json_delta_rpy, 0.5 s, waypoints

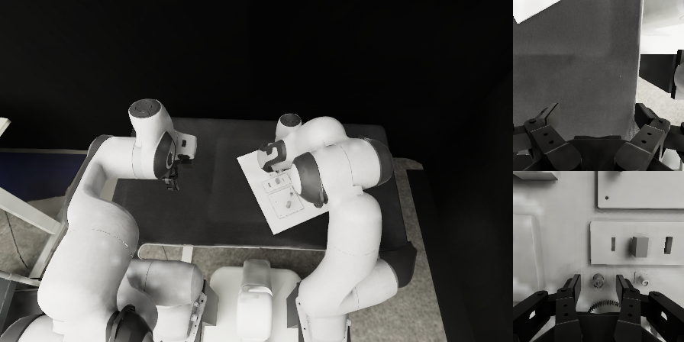R 528 -117 34, 0 0 -100, -43 90 0, 42. L 329 243 318, 1 0 -100, -100 0 -1, 85. Camera -122 -15 1177, 48 1 -88, 3 -100 1

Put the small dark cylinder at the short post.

{"right": {"position": {"x": 0.8, "y": 0.0, "z": -0.7}, "rotation": {"roll": 0.2, "pitch": -0.2, "yaw": 0.1}, "grip": 0.02}}
